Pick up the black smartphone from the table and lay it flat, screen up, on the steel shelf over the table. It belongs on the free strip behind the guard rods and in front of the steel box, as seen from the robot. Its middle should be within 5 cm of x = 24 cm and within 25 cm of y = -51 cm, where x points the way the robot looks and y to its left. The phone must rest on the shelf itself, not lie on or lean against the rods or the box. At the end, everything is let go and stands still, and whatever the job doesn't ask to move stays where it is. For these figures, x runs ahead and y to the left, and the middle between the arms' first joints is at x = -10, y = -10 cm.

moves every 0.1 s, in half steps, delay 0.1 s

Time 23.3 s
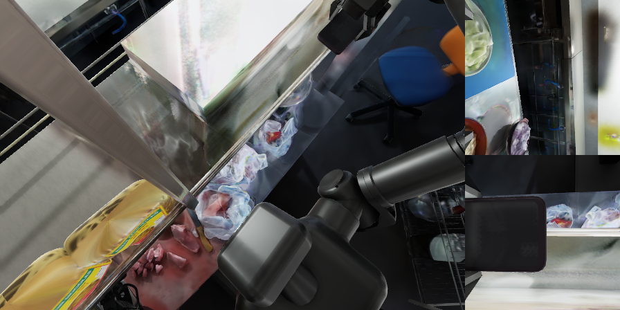C571 R572625379489599510426485566075e609588299 L387724245446528579583501556107e492718161

R477504518494500495490e464490525
R480504517495500494490
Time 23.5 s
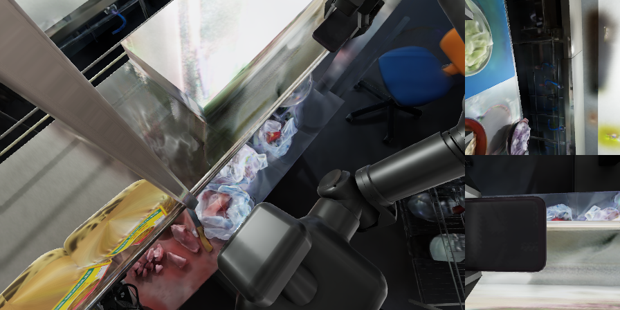C571 R569625381491599507426488566075e605587302 L387724245446528579583501556107e492718161

R480504517
R482504514497500498490
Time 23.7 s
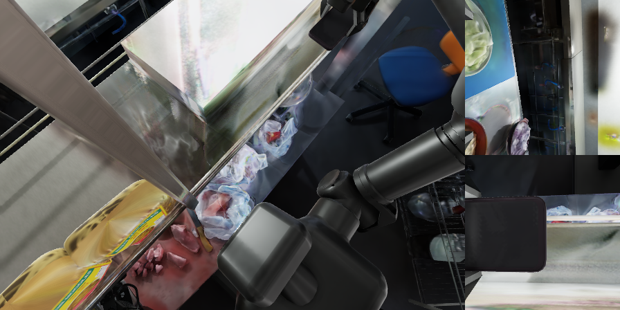C571 R567626382493600507426490566075e602586305 L387724245446528579583501556107e492718161

R483502512495500496490
R488502509
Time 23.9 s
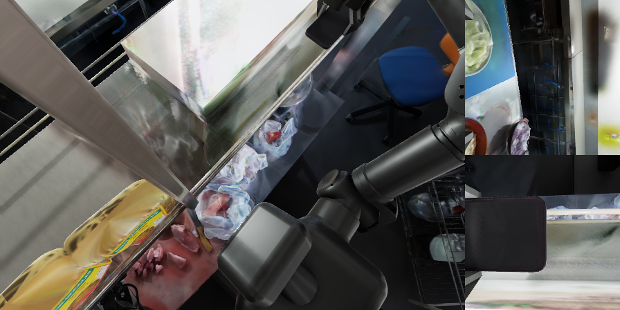C571 R565626383494600505426493566075e600586306 L387724245446528579583501556107e492718161

R490502510
R490502510498500499490
